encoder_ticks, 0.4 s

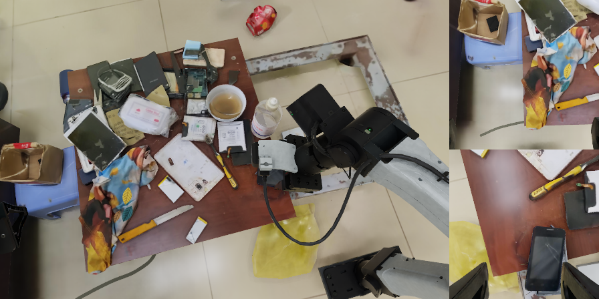R joints 23 86 75 -67 -19 -50, 257 -141 181, 6 38 -92, 97 -24 -4, 54. L joints 12 77 97 -84 6 11, 272 349 315, 45 -2 -89, -1 -100 1, 98. Camera 146 12 768, 31 -9 -95, -25 -97 1
2311,3024,2900,1289,1828,1475,54,2183,2923,3155,1088,2120,2173,98

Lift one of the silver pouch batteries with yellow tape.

2440,3215,3002,1300,1774,1218,53,2183,2923,3155,1088,2120,2173,98
